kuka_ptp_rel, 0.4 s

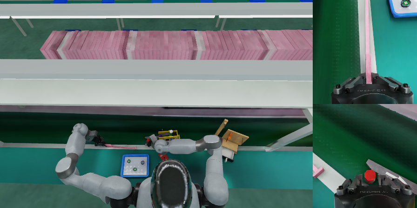R joints -3 76 -74 92 100 -21 48, 469 143 24, 48 37 -80, 62 -79 0, 34. L joints 19 -19 39 -57 -16 -22 75, 417 506 32, -2 -41 -91, -100 4 0, 12. Camera -81 37 1383, 57 3 -82, 2 -100 -2

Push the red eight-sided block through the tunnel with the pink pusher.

R: PTP_REL {A1 1.11, A2 -0.94, A3 1.01, A4 3.54, A5 2.00, A6 -0.86, A7 2.77}
R: GRIP(34.2)
L: PTP_REL {A1 -1.43, A2 1.82, A3 -0.49, A4 -2.52, A5 -0.63, A6 1.50, A7 1.89}
L: GRIP(0.0)
